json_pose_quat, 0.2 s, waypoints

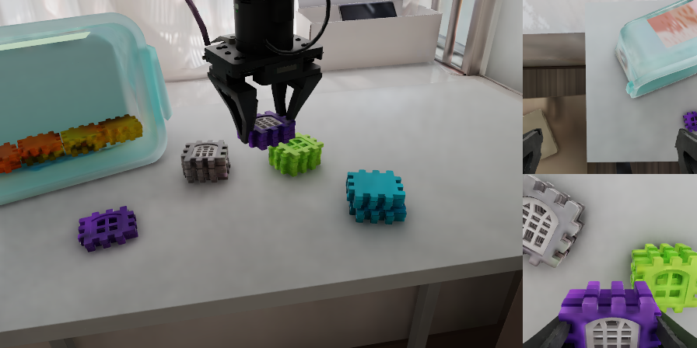R 314 -30 68, 6 2 -100, 42 -91 1, 46. L 272 363 313, 47 3 -88, 3 -100 -1, 90. Camera -101 6 251, 86 -6 -51, -9 -99 -4
{"right": {"position": [0.314, -0.030, 0.068], "rotation": [0.004, -0.976, -0.217, -0.032], "gripper": 0.046}, "left": {"position": [0.272, 0.363, 0.313], "rotation": [0.010, -0.970, -0.015, -0.241], "gripper": 0.090}}

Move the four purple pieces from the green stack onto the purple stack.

{"right": {"position": [0.292, 0.008, 0.077], "rotation": [0.005, -0.982, -0.184, -0.042], "gripper": 0.036}}
